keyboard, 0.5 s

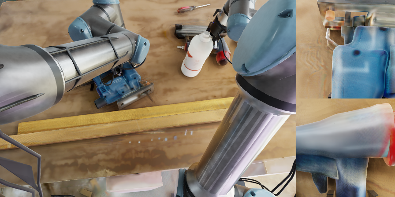R 288 731 580, -17 98 2, -8 0 -100, 43. L -42 737 442, 20 94 -29, -82 0 -58, 49. Camera 755, 5 91 41, 100 -6 0

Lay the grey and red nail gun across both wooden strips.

R> r15 s1 x40 L> r16 s2 k4 l3 x40
